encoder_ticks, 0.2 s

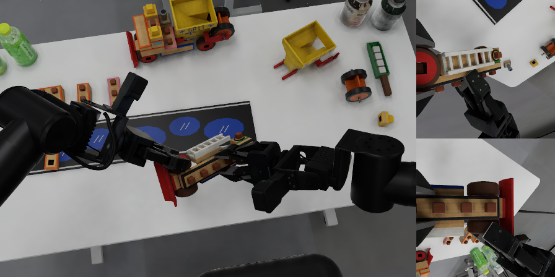R joints -57 -60 91 -124 -8 12 11, 375 -21 201, 33 78 -53, 77 10 63, 31. L joints -67 48 -76 -91 88 64 -36, 387 74 229, -27 -78 -56, -59 -33 74, 51. Camera 140 51 1113, 30 -5 -95, -16 -99 0
1404,1362,3087,634,1955,2186,2179,31,1283,2590,1183,1014,3055,2771,1634,51

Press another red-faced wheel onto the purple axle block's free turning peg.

1404,1364,3085,634,1955,2186,2175,0,1293,2596,1179,1002,3056,2770,1638,10
